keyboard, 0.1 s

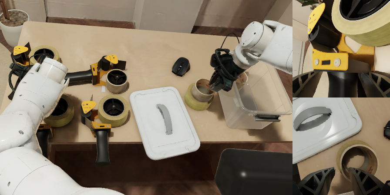R 360 701 576, -22 97 4, 15 -1 99, 29. L -321 819 619, -55 68 49, 77 63 -2, 53. Camera 853, 14 81 57, 99 -17 0

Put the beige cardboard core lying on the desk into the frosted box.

R> x1 L> x1
